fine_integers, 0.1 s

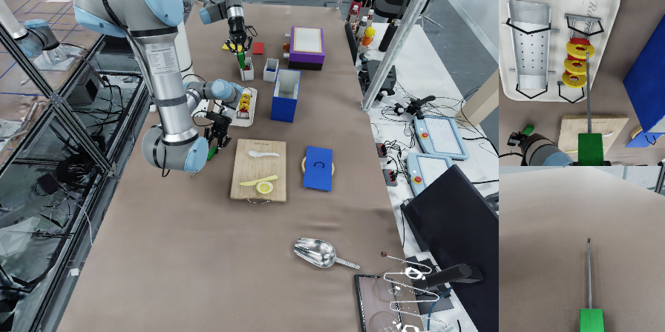R 194 -377 27, -32 -70 -64, -90 43 -2, 49. L 307 10 267, 20 -69 -70, 98 16 12, 26. Camera 419 -1121 994, -3 57 -82, 100 7 1
19381,-37750,2675,12396,-19857,5982,4875,30668,1037,26669,16112,17995,-5388,2574

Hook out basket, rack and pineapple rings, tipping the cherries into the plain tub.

19373,-37889,3860,12387,-19848,5996,4756,30681,1032,26689,16113,17979,-5372,3
